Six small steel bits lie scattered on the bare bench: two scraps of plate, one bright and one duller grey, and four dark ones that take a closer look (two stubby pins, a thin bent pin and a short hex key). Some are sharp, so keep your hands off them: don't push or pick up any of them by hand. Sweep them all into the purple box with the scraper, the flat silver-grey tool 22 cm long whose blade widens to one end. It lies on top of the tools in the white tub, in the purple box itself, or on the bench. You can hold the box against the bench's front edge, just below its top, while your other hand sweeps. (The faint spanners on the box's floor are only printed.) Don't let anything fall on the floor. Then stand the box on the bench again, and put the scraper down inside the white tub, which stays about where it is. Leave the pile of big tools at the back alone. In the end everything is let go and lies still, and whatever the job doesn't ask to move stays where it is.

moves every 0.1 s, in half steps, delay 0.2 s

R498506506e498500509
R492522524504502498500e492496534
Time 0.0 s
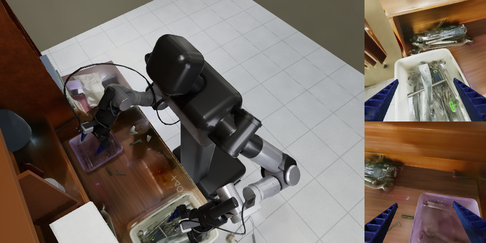C560 R395761362444559442428499569104e473755435 L493760271423557471467503594103e599733324

R484546551510504493500e482490564
R479564574513504490500e477480590
R477572595514506488500e479468609
R478574613516508485500e477454618
R481568623516510482500e475440616
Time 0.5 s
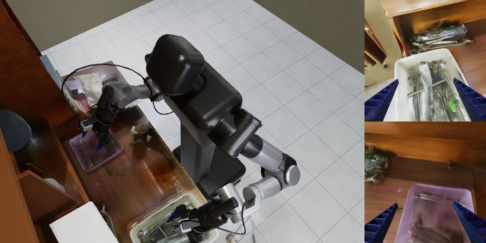C560 R392772376446567448430499571104e469751450 L493760271423557471467503594103e599733324

R482558624516512482500e478430606
R485546616515512484500e479426592
R489532599512512487500e483430572
R493520577510510490500e487444550
R494512551506508495500e493464530
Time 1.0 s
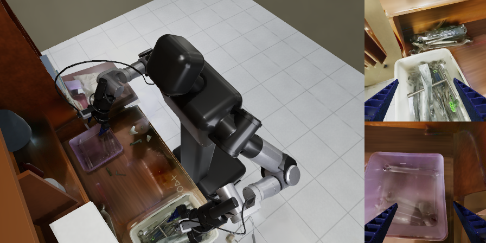C560 R388785404454580461436501577103e463736474 L493760271423557471467503594103e599733324

R494508528504504498500e498484513
R500504507
R501502506
R499502504
R499502504
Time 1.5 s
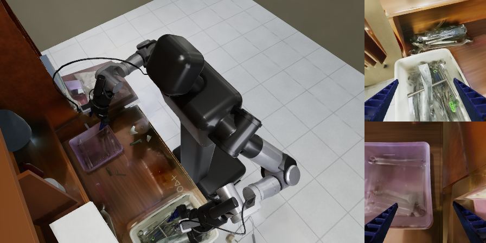C560 R387787410454582465439500579103e461730480 L493760271423557471467503594103e599733324

R499502504
R500502503
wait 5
R494504498500502500460 L524518501504494495471
R486508495500502500460 L549536504506490492471
R488504483498500499460 L554538505504488491484
R487508480498498499467 L552536504504488491469
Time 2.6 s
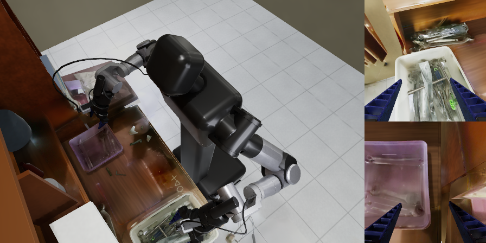C560 R386788411454582466440499580069e461730479 L497763271426560470463502593076e601733327

R484512481497498500480 L554540505507488490470
R484512481497500500493 L550536503506488492484
R482518477 L537530528505490494486
R480526473 L526526552503492492488
R487518478 L512516547504496495494
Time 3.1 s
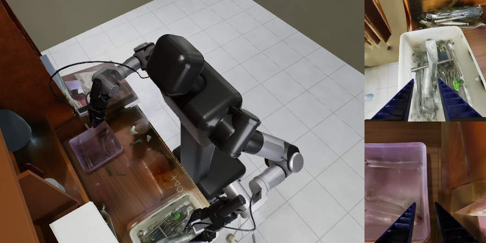C560 R382792408454582466440499580037e458732476 L510773273434567465454501589040e604730338

R487518478 L522530521505496496500
R482522477 L535546504504494495500
R484518475 L536548502504492495500
R484512478 L522536514504494495500
R500500500500500500500 L500500500500500500500
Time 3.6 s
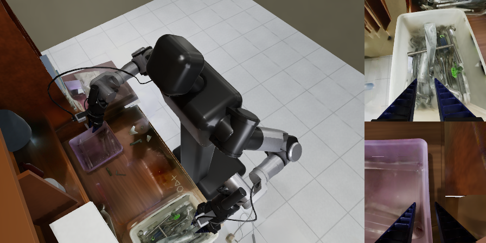C560 R380798407456584467440499580037e456735472 L516781279439571464449500586034e605729348

R500500500 L500500500500500500500
R499498492 L504504498
R503498492 L502506504
R502498491
R502498491
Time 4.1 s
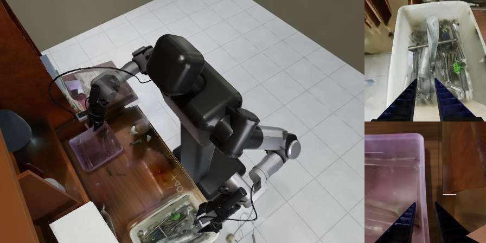C560 R380799408456584469440499580037e456734473 L517783280440571463448501586034e605729350

R502496491
R502496491
R502496491
R500496493
R499498494
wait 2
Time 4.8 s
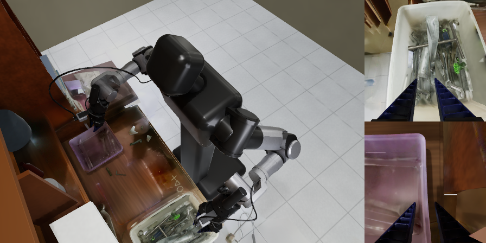C560 R380799407456584468440499580037e457735473 L517783280440571463448501586034e605730350

hold
hold
R505504496500500500464 L495522506504498495500
R510508493500500500464 L490542510507498490500
R510510493499500502480 L483542512507498490500
R508512496 L486536509505498494500
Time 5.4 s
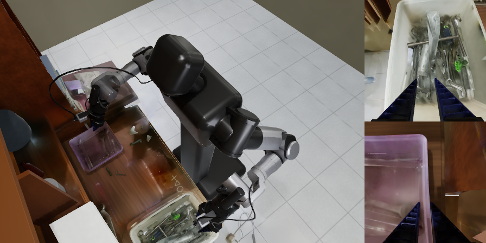C560 R381799406456583467440499580002e457735473 L517787281444575465447500585034e603732350

R508514499 L486528509505500496500
R510512500 L492516504
R512514501500498497499 L490512503501500498494
R512518501 L493514502502498497494e498504486
R511520506 L494514505e500502483
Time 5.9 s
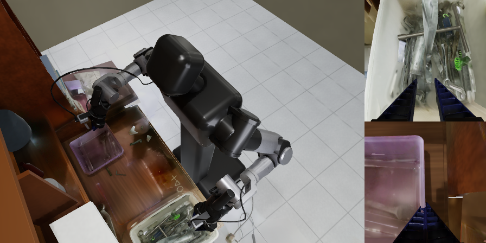C560 R381799404454582465439499579002e458736472 L515794283448579467447500584031e599737348

R511520506 L495510504502502497500
R512520507502500497499 L494508501
R512522507 L493508500500500497500
R514522508 L496510502
R516524509501500496499 L495508504
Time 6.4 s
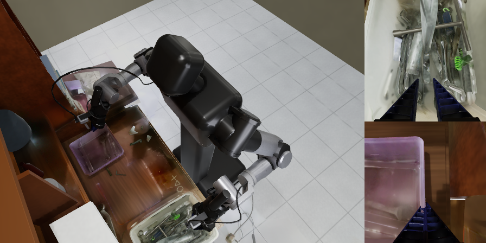C560 R381800403453581464439500579002e459736472 L514798283451581468446500584028e598738346

R516524509 L496504499501500498500
R516524512502502494499 L496500499
R516522512502502494499 L496498499
R516522512505502494499
R516522512505502494499
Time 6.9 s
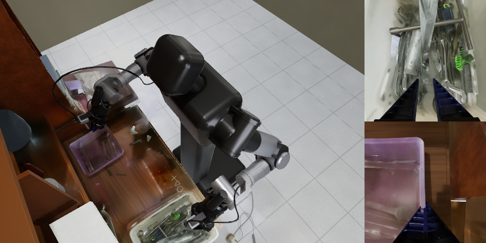C560 R381800403452580463438500579002e459737472 L513799284452582469446500584028e597739346

R516522512505500494499
R516522512505500494499
R516522512504500495499
R516522512502500494499
R516522512503502492499
R516522512505502494499
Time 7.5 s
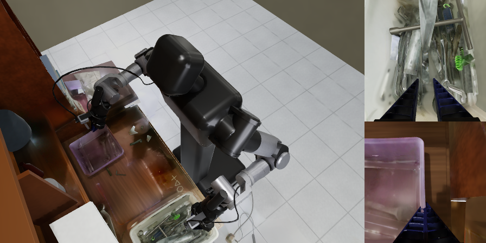C560 R381800403452580463438500579002e459737472 L513799284452582469446500584028e597739346

R516522512505502494499
R516522512505502494499
R516522512505500494499
R516522512505500494499
R516522512505502494499
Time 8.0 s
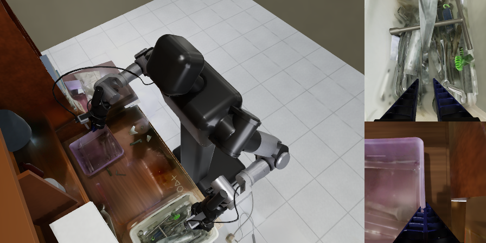C560 R381800403452580463439500579002e459737472 L513799284451582469446500584028e596739345

R512502504501500496499 L503514502506500492500
R508482496498498499499 L505528504513500482500
R511470496 L503530500512500481500
R507460498 L500526497507500488500
R523474500 L496518499502500497494
R533488500 L493508500499500502494
R527496500 L494504501
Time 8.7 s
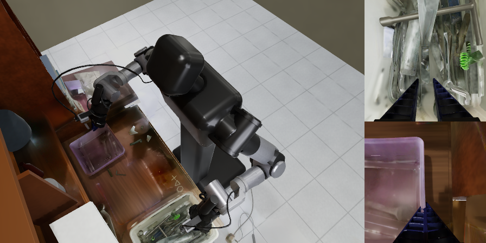C560 R384794402453580462438501578002e459735474 L513804284461588474446500584027e592743338

R523498500 L494506498499498504500
R524500501 L491504496497498508500
R522502501 L494506498
R516502502 L496506499498500503500
R513502502 L494504498
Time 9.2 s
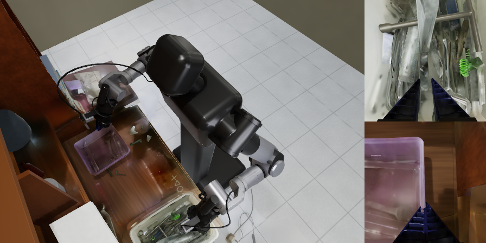C560 R391793401453580462438501578002e463736475 L511805283457586472445500584023e592744340

R513502502 L500506500500500503500
R512500501 L498504499499500504500
R512500501 L501504498
R512502501 L498504499499498502500
R508502503
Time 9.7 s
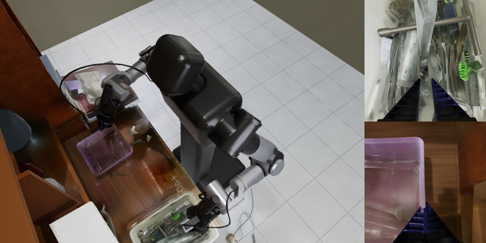C560 R393793401453580462438501578002e465736476 L509805282454584471446500584023e592743341

R505502504 L502504501500500500477e508494493
L504504501500500500477e509494492
L506504502501500498485
L505504504501498498485
L503504502501498498485
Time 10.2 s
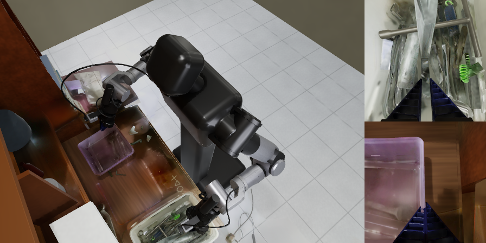C560 R395793401453580462438501578002e467736476 L508805282453583469446500584016e592743341

L503504502
L503504502
L503502502
L503502502
L503502502
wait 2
R524500518500502500499 L498480499
R548500536 L495458496
R556500542 L482438487
R532498524 L482456487496502505490
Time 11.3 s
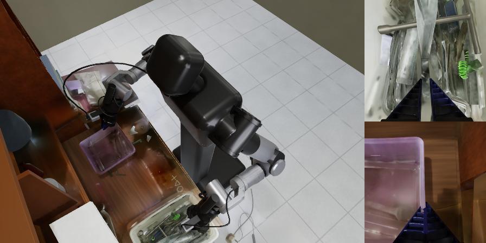C560 R400794405453580463439501579002e471735479 L510803283455585471445499583016e592743339

R532498524500502503499 L473452482496502505490
R545496534 L464438478
R559502541 L450424473494502505490
R534500528 L467448480495502504490
R534500528500502500499 L464458491496506505490
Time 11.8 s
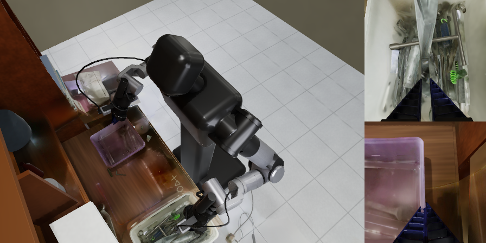C560 R410793412452580463439500580002e484730485 L505792281455585471445499584016e590744332

R546496535 L457456498498508503490
R558500543501502498499 L447448498496510505490
R532500527 L464464498496508505490
R532500527 L467478508496512505490
R546496535500502503499 L460484520498516503490
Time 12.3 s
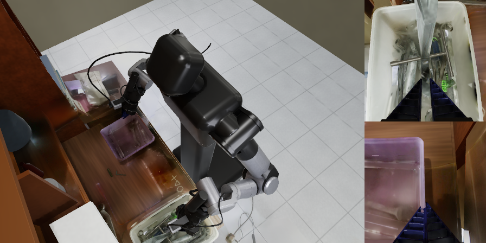C560 R422794421452580465441500581002e501719489 L496782280453584473450500587016e582746321

R558502546 L450482523498520503490
R535500526 L468484513498512503490e491492468
R537502528 L469488514498512503490e494490471
R548498533 L459492524498520503490
R561502545500504497499 L450490530499522504490
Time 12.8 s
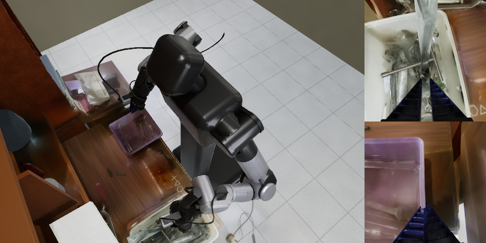C560 R432793429450579465441499581002e512707490 L489781285450584479461500592016e578746315

R538504526 L468490516499514504490
R538504529 L468492516498514503490
R548500536 L459494524498518503490
R563506549501502498499 L453490530499522504490e477494470
R540506530 L470490517499514504490e489490474
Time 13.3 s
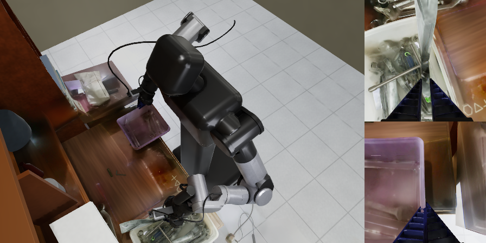C560 R444793438450579465442500582002e520693489 L481781292447584488477500597016e574745311

R540506530 L469492514498512503490
R548500536500502500499 L458494526499518504490
R564506548 L453492532499522504490
R540504530 L468492519499514504490
R540504530 L467494518499514504490
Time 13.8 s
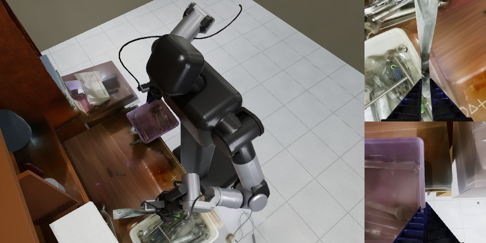C560 R456793447449579466444500583002e523680487 L473782299446584496492499600016e569745306

R550502537500502500499 L458500526499518504490
R563506549 L452500531499520504490
R540504530 L468498519499512504490
R540504530 L468506519499514504490
R550502537502502501499 L460518527499518504490
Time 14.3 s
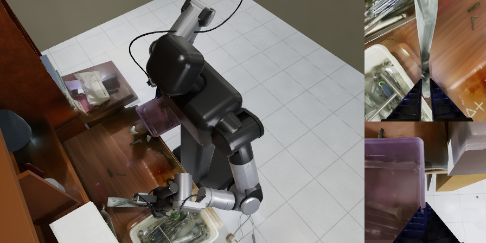C560 R467794455450580467445500584002e522672486 L466783305446584503505499600016e562746304

R566506549 L453522532502520504490
R538504529 L470508517500512503490
R521530518 L467516518499512504490
R516554512 L456530529499520504490
R516552512 L461530528500518503490
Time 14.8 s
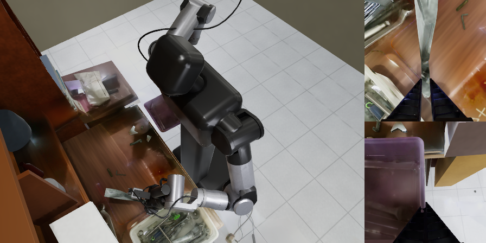C560 R477796462449580468446499584002e523672486 L459790311447584511520499598016e557747305

R508556506 L464528521499514504490
R500564503 L468532519499512504490
R497560500 L472528517500510503490
R494546495 L478524509500506503490
R490536493 L482522504
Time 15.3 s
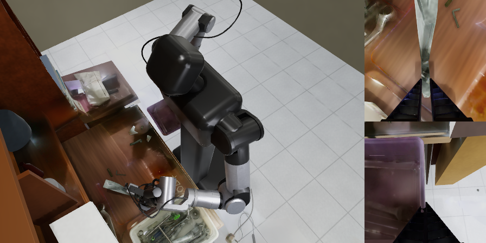C560 R479811464449580468446499584002e524685487 L453801317449584519533499594016e552748306

R489530492 L486520502499502504490
R492522494 L487512500
R492510494 L490508500
R492506494 L490506500
R489502494 L493510500
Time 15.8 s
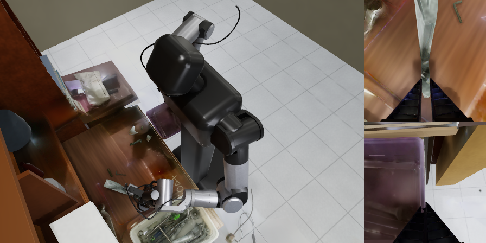C560 R477817462449580468446499584002e524692487 L451806318449584520535499594016e550749307

R488500493 L496510499
R489502494 L498510499
R489502494 L500512497
R489500494 L500514497
R491500496 L502514497
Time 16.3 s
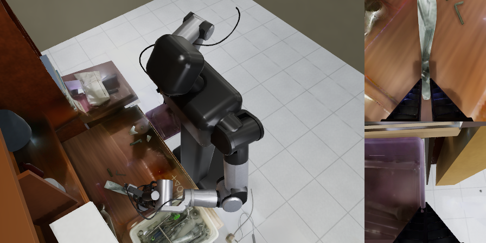C560 R475818461449580468446499584002e524693487 L450808318448583520535500594016e550749308

R492500497 L504512498
R500500500 L500500500
L500500500
L500492500
L498492499
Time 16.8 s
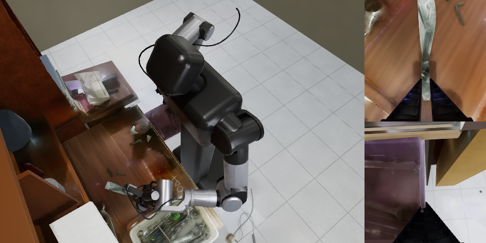C560 R474817460449580468446499584002e524694487 L450808318448583520535499594016e550749308

L497492498
L494492498
L494492498
L494492498
R497500498 L492492497499500504514
R494500495 L494494498499500504508
R492500494 L492498501501500506500
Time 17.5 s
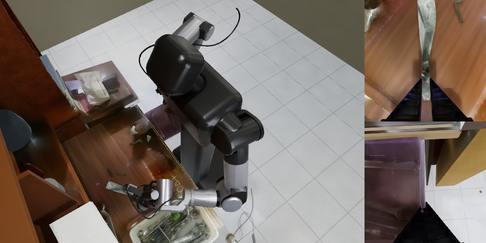C560 R474818460449580468446499584002e524694487 L451808318448583520535499594017e550749308

R489500494 L490502500501500506500
R489500494 L492504501502500507500
R489498494 L492502504502500507500
R491498496 L496502502500500503476
R491498496 L497500500502500501476
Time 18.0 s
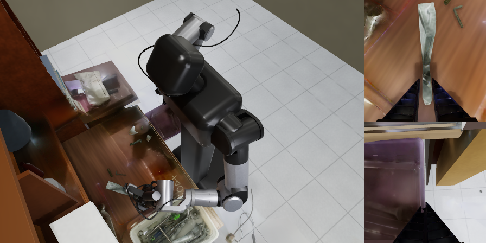C560 R474818459449580468446499584002e524694487 L449808319445581521535500594023e551750309

R491498496 L497500500500500500486
R491498496 L498500499500500500486
R491496496 L497500500500500500486
R492496494
R494496495
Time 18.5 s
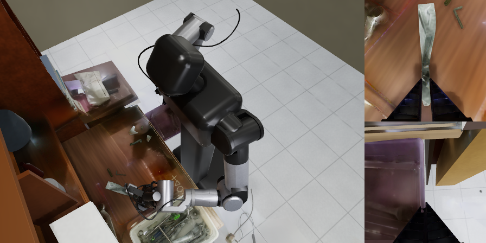C560 R474818459450580468446499584002e524694487 L448808319444581521535500594015e551750309

R494496495
R494496495
R494496495
R494496495
R494496495
R494496495
R494498495
R494498495
R494496495
R494496495
R494498495
R494498495 L499494502494500501490
R494496495 L498488503490500500490
R494496495 L500490517494504495490
R494498495 L500494523496508492490
R494498495 L506496532496510495490
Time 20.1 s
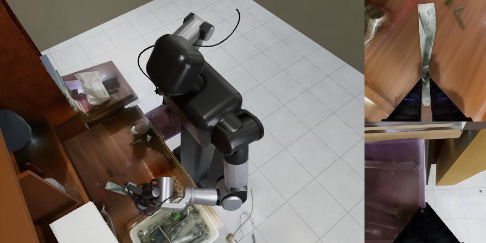C560 R474818460450581469446499584002e524694487 L448807320446582517536504593015e550750310

R494496495 L513498540500510497490
R494496495 L518500546501508498490
R494498495 L521500546500506497490
R494498495 L522500547500508497490
R494496495 L522500547500508500490
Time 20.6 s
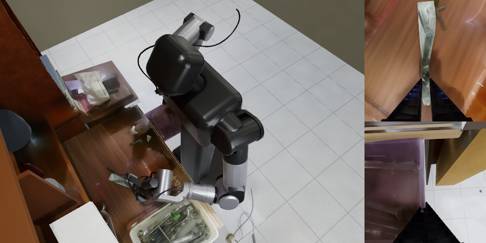C560 R474818460450581469446499584002e524694487 L451806329450584520542504590015e549751311

R494496495 L522500547500506500490
R494498495 L524500548500504497490
R494498495 L522500547500506497490
R494496495 L522500547501506498490
R494496495 L525500544500506500490
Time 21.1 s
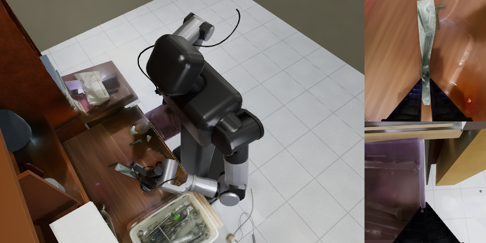C560 R474818460450581469446499584002e524694487 L456807341452585522548504588015e552753315

R494498495 L526498545498506499490
R494498495 L525498546500506497490
R494496495 L525500546501506498490
R494496495 L525500544500506497490
R494498495 L525500544500508497490
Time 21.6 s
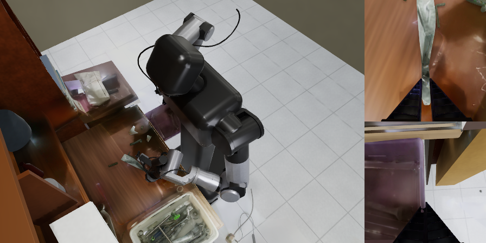C560 R474818460450581469446499584002e524694487 L462807352454586523552505585015e554754320

R494498495 L524498541500510500490
R494496495 L526500539498510499490
R494496495 L526500539500512497490
R494498495 L526500539501512498490
R494498495 L524500535498512499490
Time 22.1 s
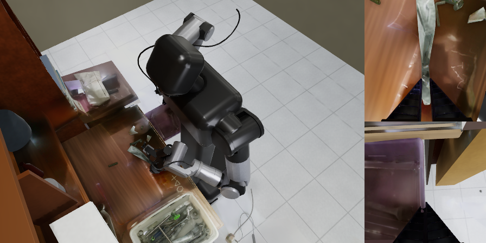C560 R474818460450581469446499584002e524694487 L468807361457587526558505581015e556755322

R494496495 L525500534498514499490
R494496495 L523498532500516497490
R494498495 L523500532500518497490
R494498495 L520498530498520499490
R494496495 L521498528498520499490e489496484
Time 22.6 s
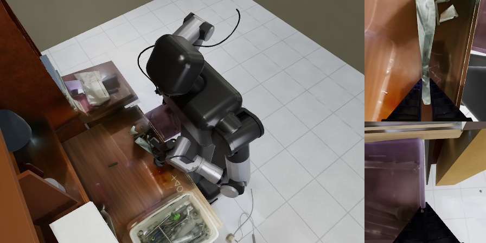C560 R474818460450581469446499584002e524694487 L474807371463588530569504572015e556755323

R494496495 L519498524498522499490e487496480
R494498495 L519500524498524499490
R494498495 L519500522498524499490
R494496495 L518500519498526499490
R494496495 L513500510498516499490
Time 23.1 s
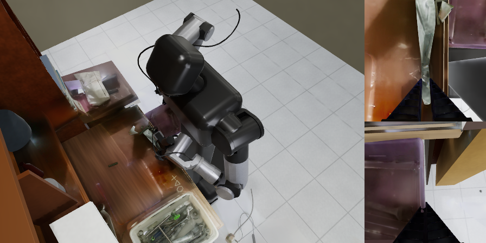C560 R474818460450581469446499584002e524694487 L478807378470588536581504558015e553755321

R494498495 L506500502
R494496495 L497472488
R494496495 L485444476
R494498495 L482458481
R494496495 L492486494
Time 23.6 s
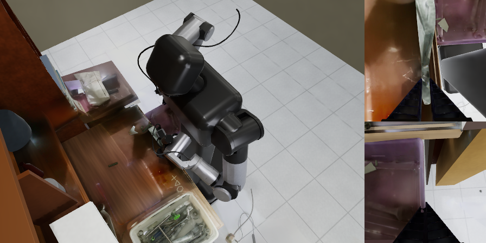C560 R474818460450581469446499584002e524694487 L480802377475589538586503550015e550754319

R494496495
R494498495
R494498495
R494496495
R494496495
R494498495
R494498495
R494496495
R494496495
R494498495
R494498495
R498496499 L478500479502488504490
R503496502 L457500458505478506490
R505498504 L453502452505478506490
R503500510 L455502454505476506490
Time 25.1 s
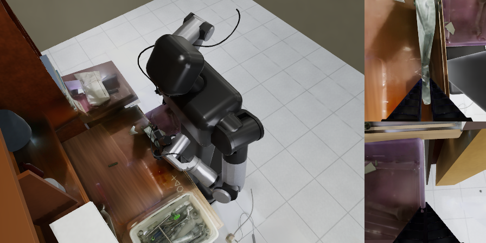C560 R474818460449580468446499584002e524694487 L474800373469587537582505557015e549753317

R500500517 L453500450505474506490
R500502520 L454502451504476505490
R498502523 L453502452504478505490
R495504524 L452500451505476506490
R495504524 L454500455505476506490
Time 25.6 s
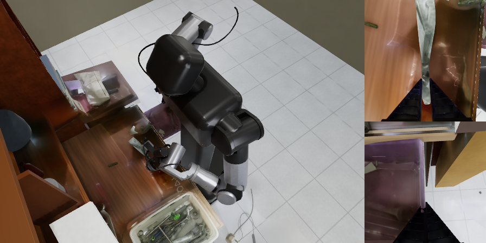C560 R472817462448579467446500584002e522693488 L463800360457584533568507573015e551753316

R497504518 L454502455506476505490
R496504512 L450500450505476506490
R496502509 L453500452505478506490
R494502505 L450498453505476506490
R493502500 L448500449505474506490
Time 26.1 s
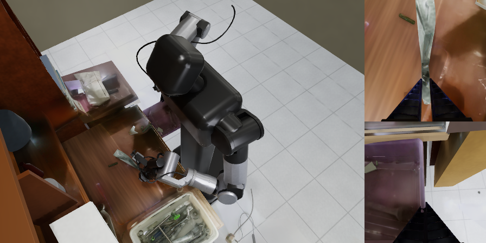C560 R470817465449580468446499584002e519693490 L451800348446580527551506586015e550753317

R492500497 L453498452504478508490
R492500497 L456510455504480505490
R494498495 L454520455504478505490
R494498495 L470530473502486504490
R494498495 L490534493e498496489
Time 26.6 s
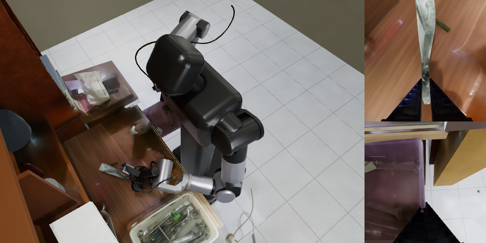C560 R470818465450580469446499584002e519693490 L439802336437576517531504595015e546754318

R494498495 L500522500498500493490e484492481
R494498495 L500506500495500486490
R492498497 L502498521497498490490
R492498497 L508496543
R494498495 L516500559e503504512
